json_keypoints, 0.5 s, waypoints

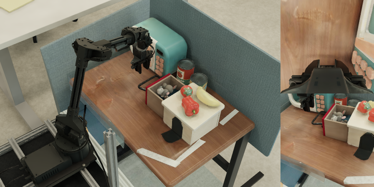R 362 131 81, 2 1 -100, 99 11 3, 31. Camera -244 -694 981, 41 57 -71, 81 -59 0
{"arm": {"points": [359.5, 130.1, 201.4, 336.9, 128.1, 80.8, 388.0, 133.5, 82.1]}}

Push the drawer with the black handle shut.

{"arm": {"points": [358.4, 131.2, 178.9, 332.7, 128.3, 58.8, 385.6, 133.3, 59.1]}}
